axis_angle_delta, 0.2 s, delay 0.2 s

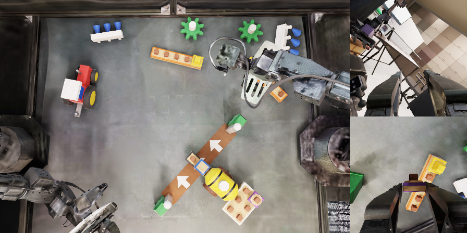R 195 -213 95, 13 -1 -99, 91 -40 13, 30. L -240 120 199, -61 -76 22, -37 52 77, 34. Camera -6 -8 861, 12 1 -99, 0 -100 -1

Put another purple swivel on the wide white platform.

right position: -3.3 4.7 2.4; rotation: 0.30 -0.61 0.73 5.1; gripper: 0.0
left position: 4.4 -3.7 -0.1; rotation: 0.27 0.77 0.58 7.7; gripper: 3.4
